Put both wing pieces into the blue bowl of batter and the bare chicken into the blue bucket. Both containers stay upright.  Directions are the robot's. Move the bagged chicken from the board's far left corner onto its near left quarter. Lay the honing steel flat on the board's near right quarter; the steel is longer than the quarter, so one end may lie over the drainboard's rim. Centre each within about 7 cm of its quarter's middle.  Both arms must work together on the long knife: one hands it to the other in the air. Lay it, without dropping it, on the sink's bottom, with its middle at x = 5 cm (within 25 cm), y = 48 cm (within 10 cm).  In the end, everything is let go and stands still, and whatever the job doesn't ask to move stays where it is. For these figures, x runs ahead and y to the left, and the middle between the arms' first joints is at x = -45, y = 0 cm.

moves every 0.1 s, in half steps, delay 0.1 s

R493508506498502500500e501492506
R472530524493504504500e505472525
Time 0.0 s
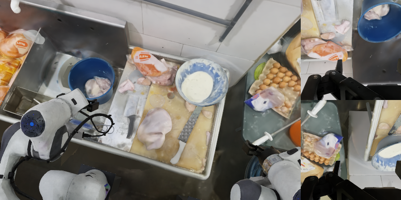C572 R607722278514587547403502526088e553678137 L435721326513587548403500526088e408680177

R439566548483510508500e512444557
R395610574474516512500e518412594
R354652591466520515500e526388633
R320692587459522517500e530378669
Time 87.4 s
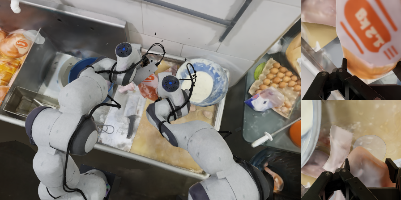C572 R519787345498599517434512426059e555665238 L489788384517597516421523443073e435666283

R501472381506524511490 L526448382505516505490
R501472381506524511490 L527448380505516505490
R500474385506524511490 L525448386505516505490
R500474385508524510490 L526450384505516505490
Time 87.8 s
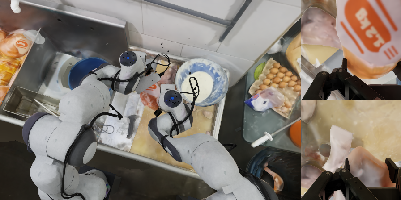C572 R520787330497598518426510433059e558659228 L494787371515598515415521451073e437662275

R500476384508524510490 L526450382507516505490
R499476390508522510490 L525452386507514505490
R499476388508522510490 L524454382507514505490
R498476386508522510490 L524454380507514505490
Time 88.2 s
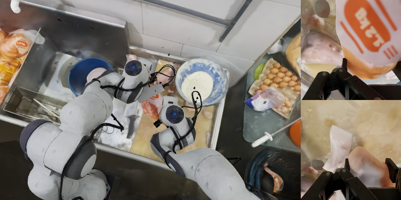C572 R520787318495598519421508439059e560656219 L497786361514598515411519459073e438659268

R497478392508522510490 L521454385507512505490
R497484390508518509490 L516462382507510503490
R495488389508516509490 L513468379507508503490
R494488413508514507490 L505470401506504501490
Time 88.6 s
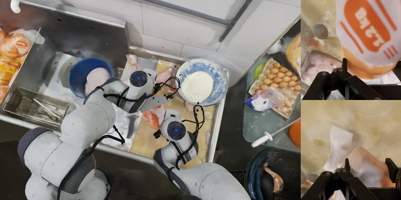C572 R520788304495598521416507446059e563653211 L501785349512598514407516466073e438656261

R493494420508510507490 L498478406506500501490
R494496432508508507490 L494482413506498499490
R493500438507506505490 L491486420506496499490
R494506454507504505490e500496463 L493492436506496499490
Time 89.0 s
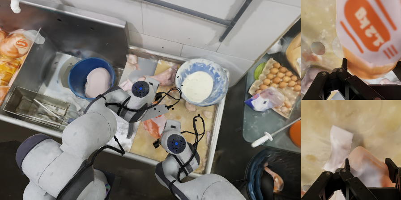C572 R519791293494598521415506448059e565652205 L502787339512598514406515469073e439655256

R496508470507504505490e495498478 L494494452508496498490
R501502485507504505490 L497488466508494498490
R501502496507506505490 L498488474508494498490
R502504500505506505490 L498490480508494498490
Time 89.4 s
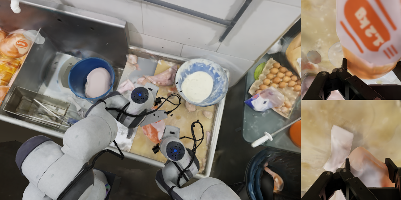C572 R519794288494598521415506448058e564652204 L501790335512598513406515470073e439654255

R500506502505508505490 L498492482508494498490
R502510502505508505490 L501496484508494498490
R503512503505508505490 L501500485506494499490
R503508505505508505490 L503498485506494499490
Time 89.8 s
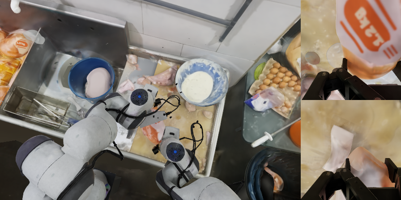C572 R518795288494597522415506447058e563652205 L501791334512598514406515470073e439655255

R503510503505508503490 L503502483503494497490
R502512502503508503490 L503506483503494497490
R502510500503508503490 L502506481503494497490
R502510500501508504490 L500506480502494498490
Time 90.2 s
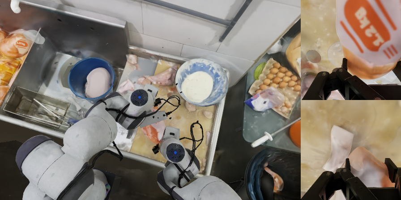C572 R518796289494597523415507447058e563652206 L501791335512598516406516470073e439655255

R502510500501508504530 L500506480502494498516
R502510500501508504530 L500506480502494498516
R502510500501508504530 L500506480502494498516
R502508500501508504524 L500506480502494498512
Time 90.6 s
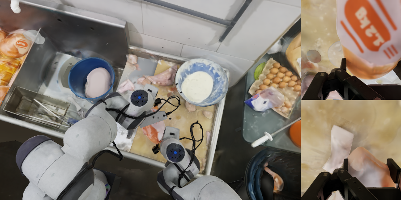C572 R518796289493597523415507448070e563653207 L501791335512598516406517470082e439655255

R507506494500506502512 L496504480
R507502494 L495502487
R508500490 L491498494
R508500490 L491496496
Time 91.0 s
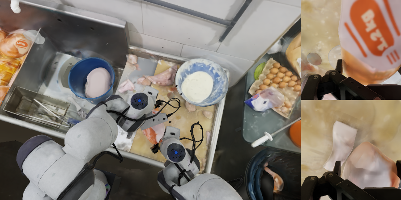C572 R518797290492597524413505450088e562653209 L502793332513598516407518468088e439655255

R508500490 L492494500
R508500490 L492492502
R508500490 L493492504
R506500491 L493490504
R507498492 L493492504
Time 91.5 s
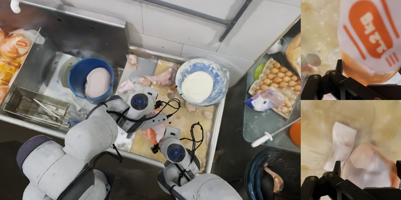C572 R518797289492597524413505451088e562653208 L502793332513598516407518468088e439654254

R503496495 L492494502
R500492500 L492498502
R498492502 L494500499
R498492502
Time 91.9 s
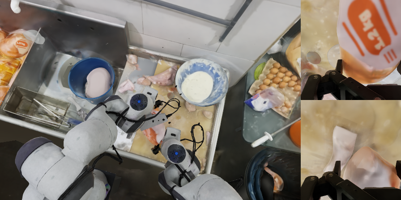C572 R519798288493597524413505451088e562653208 L501792332513598517407518468088e439654253

R500494500
hold
hold
hold
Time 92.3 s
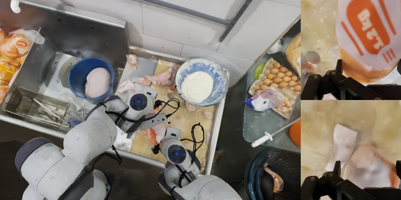C572 R519797289492597524413506451088e563653207 L501792332513598518407518467088e439654253

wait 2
R501456487 L494454491
R505412476 L488408484
R512378469498502500500 L486380484500500502500
R516358462500504502500 L488364490503496503500
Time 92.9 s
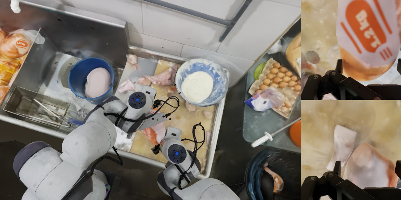C572 R520792288493597523413506451088e565652201 L499788331513598515407517466088e438653248

R537372461498514502500 L494388511500484502500
R555398462497522505500 L501420533498474500500
R573436468493534506500 L507462560493462497495
R583464476490542508500 L510494584489454498495
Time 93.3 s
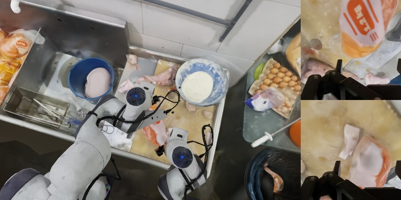C572 R525774284496597524410507457088e573653179 L497771331509598517410515460088e436652234

R565484486491536508500 L510510578489462498495
R568492492490538508500 L516524586487460499500
R570492493490544508500 L522534593485458499500
R554492495489536506500 L523530581488466501500
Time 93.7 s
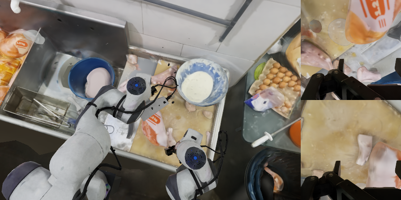C572 R539771282500598521403505477088e576656169 L495770340506599515422513439083e437652241

R560488495489538506500 L525530589487464499495
R568484494490542508500 L524532595487458499495
R553486497491536508500 L519528582490466500495
R561482497491538508500 L517530590490462500500
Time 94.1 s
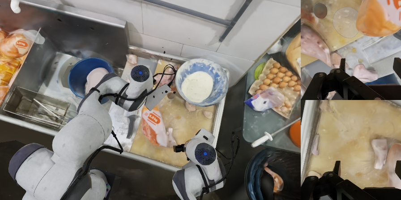C572 R548770281502599517400503493088e575657166 L496772348504599511432510427078e437654252

R567482496491542508500 L515534599488458501500
R553484497493534508500 L512530585492464500500
R561480499493538506500 L512538596490462500495
R567478500491542506500 L511548602490458500495
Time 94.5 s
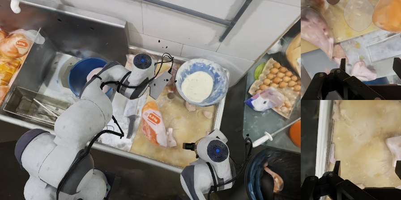C572 R559769280503599513401502513088e573658163 L496773358502600507449507415078e437657264

R553480501493534506500 L511544588490464502495
R534482507495522505500 L509556592490466502500
R512484510497512505500 L510568594490464502500
R498486509497506503500 L505580591493468504500
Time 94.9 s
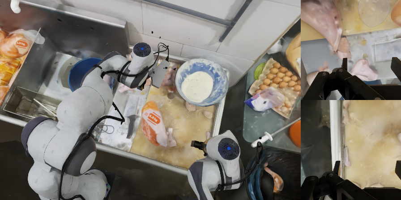C572 R566769279504599510403501526088e571659162 L495777368502600502465503406073e437662274

R496486509 L502588585495474503500
R494486509 L502578567497484505500
R494486509 L501576553499490504500
R494490509 L499570545501494504500
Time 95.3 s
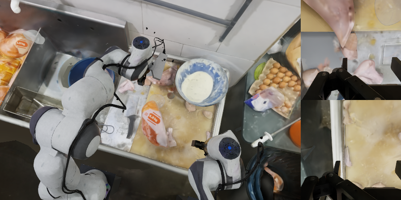C572 R566768279504600509404501527088e571659162 L494785375502600499474499404073e438667283

R495494507 L499566541501496506500
R495500505 L501564541503496503500
R495504503 L502560540505496503500
R494506501 L504558540505496503500
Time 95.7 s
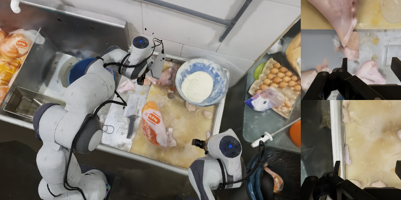C572 R566766280504600509404501527088e571658162 L493789377502600497474498403073e439669286

R496508501 L504556538505496503500
R497506503 L504554538505498503500
R497504503 L504554538505498503500
R499502504 L504554536505498503500
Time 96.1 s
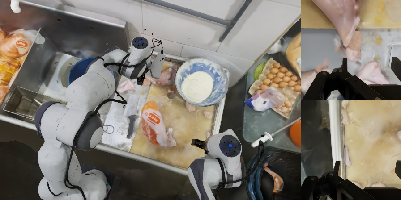C572 R566767280503600508404500528088e571658163 L492792378502600497475498403073e439671288

L503548534505498503500
L505544532505498503500
L507538531505498503500
L506536529505498505500
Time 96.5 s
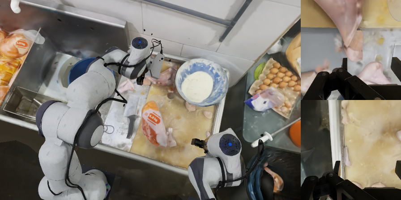C572 R566767280503600508404501528088e571658164 L492794379502600497475498403073e439672290

L506534529505498505500
L507534523
L507528515
L504518509
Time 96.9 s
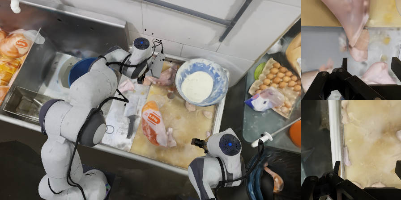C572 R566767280503600508404500528088e571658164 L493797381500600499476499403073e440674291

L499506504
L496496501
L495490497
L497490495
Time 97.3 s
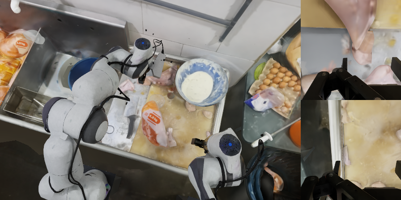C572 R566767280503600508404500528088e571658164 L493799383500600499476499403073e441676293

L496492493
L496492491
L496492491
L496492491
L496494491
L496496491
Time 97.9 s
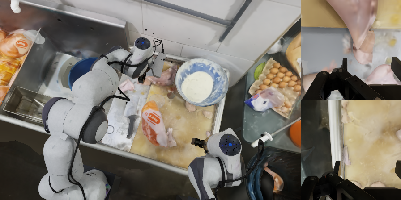C572 R566767280503600508404500528088e571658164 L493799383500600500476500403073e441676293

L496498489
L496500489
L496500493
L497500497
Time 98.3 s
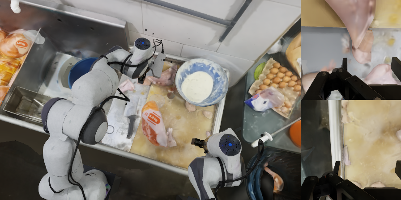C572 R566767280503600508404500528087e571658164 L493798382500600500476499403073e441676293

hold
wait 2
L498526502497502488500
L498550502495502477500
L499572504492502465500
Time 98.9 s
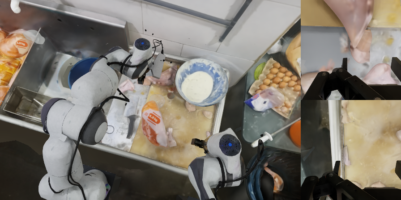C572 R566767280503600508404500528087e571658164 L492799382500600499476499403073e440676293

L502586510492504461500
L507576515493504467500
L514570517495504468500
L523560520496504470500
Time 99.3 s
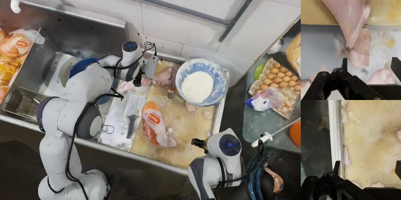C572 R566767280503600508404500528087e571658164 L489808381513599494476498403073e435678296

L525550519498504472500
L523538520499504478500
L521534522500502480500
L521530522500502482500
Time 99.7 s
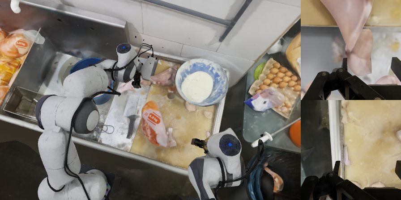C572 R566767280503600508404500528087e571658164 L489813380521597492475497403073e432682300

L521530524500502482500
L521530524500502482500
L520532526501502484500
L520532528503500485500
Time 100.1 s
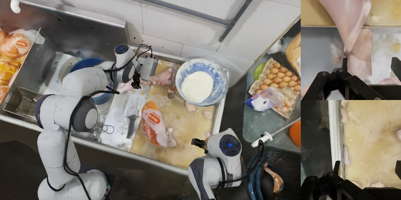C572 R566767280503600509404500528087e571658164 L489816380524597490474497404073e431683301

L521528530503500487500
L520524528503500487500
L520522528502502489500
L520520526502502489500
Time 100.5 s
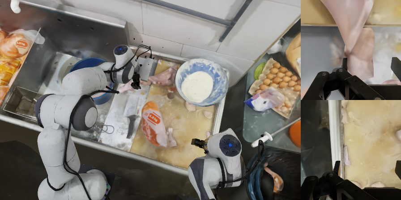C572 R566767280503600508404500528087e571658164 L489817380525596490474497403073e430684302

L520518526502502489500
L520518524502502489500
L520518524502500489500
L520518524502500489500
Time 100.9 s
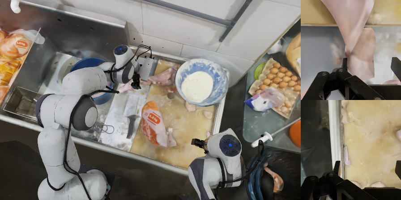C572 R566767280503600508404500528087e571658164 L489818381526596490474497404073e430685303

L517516523502500491500
L514514517503500493460
L508508510501500496460
L503500503500500498460
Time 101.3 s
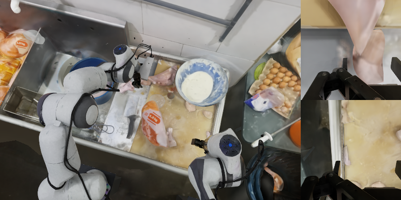C572 R566767280503600508404500528087e571658164 L492820383530595491474499404057e430688304

L500496500500500500460
L496496493500500500460
L496494491500500500460
L496494491500500502460
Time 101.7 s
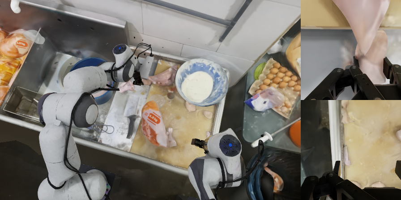C572 R566767280503600508404500528087e571658164 L492820384531595492474500403041e430688305

L496494491500500502460
L496496491
L496496491
L496496491
L496496491
L496496491
L496496491
L496496491
L496496491
L496496491
L496496491
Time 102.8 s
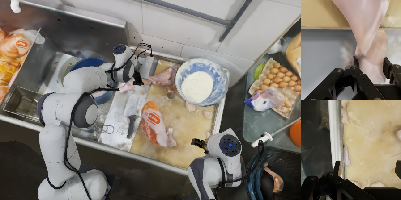C572 R566767280503600508404500528087e571658164 L492820384531595492474500403040e430688305

L496496493
L497496497
L498496500
L499496504
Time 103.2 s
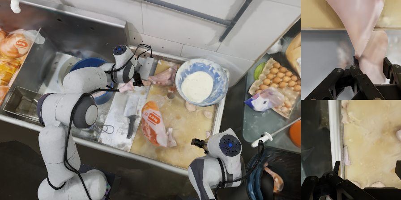C572 R566767280503600508404500528087e571658164 L492820382530595492473500404040e430687304

L497496507
L499496506
L499498504
L499500504
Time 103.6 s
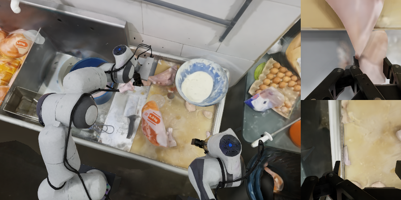C572 R566767280503600508404500528087e571658164 L492819383530595492473500404040e430687304

hold
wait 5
L497494495498508500490
L493488487498514500490
L488482480498522500490
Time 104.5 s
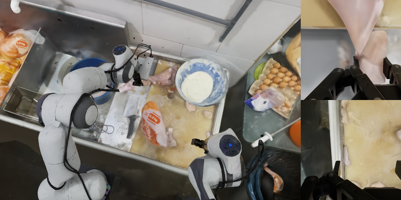C572 R566767280503600508404500528087e571658164 L491819382530595491473499404040e430687304

L482476475500528500490
L480464476502528500490
L479454476502528498490
L479424478500528498490
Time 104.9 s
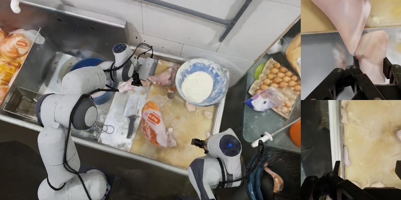C572 R566767280503600508404500528087e571658164 L490816381528595488465499406040e430685302

L483398479500526498490
L504382481502526498490
L527376482505526495490
L566382482507528492490
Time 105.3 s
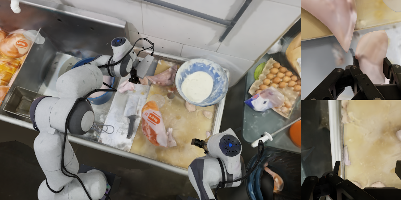C572 R566767280503600508404500528087e571658164 L490800380526596486454499411040e430678297

L594394480509530492490
L613406482509530492490
L624412486508530490490
L627414489510530490490
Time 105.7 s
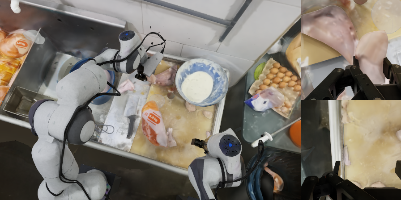C572 R566767280503600508404500528087e571658164 L502786377526596487445504417040e433673291

L625412492510530490490
L623414492510530490490
L623416490509530492490
L610436489507526492490
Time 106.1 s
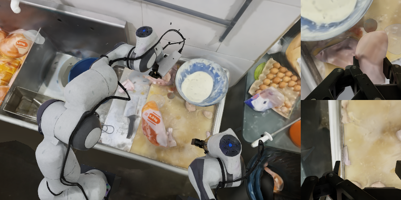C572 R566767280503600508404500528087e571658164 L524771374528595489434511425040e439672289

L600454489505522495490
L588472491505516495490
L586490490503512497490
L586504490502508498490
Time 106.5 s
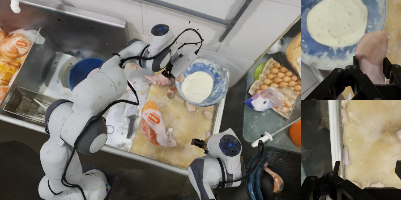C572 R566767280503600508404500528087e571658164 L539763369530595490428515432040e445672288

L592514489
L566520500
L567524500
L569524500
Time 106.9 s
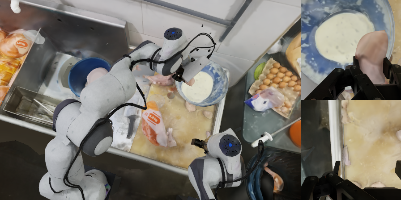C572 R566767280503600508404500528087e571658164 L551763364530595489427515433040e450674288

L581524495
L566522500
L571526499
L573532499
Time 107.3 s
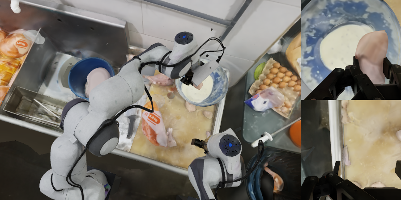C572 R566767280503600508404500528087e571658164 L561764360530595489427515433040e455677288

L577536498
L574558503
L569578508
L551576518
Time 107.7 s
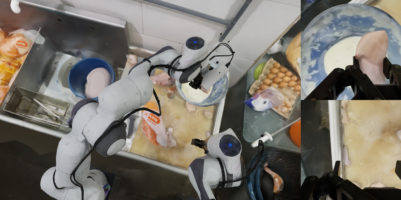C572 R566767280503600508404500528087e571658164 L571767356529595488427514434040e460681289

L537590529
L526598535
L519604539
L518600537
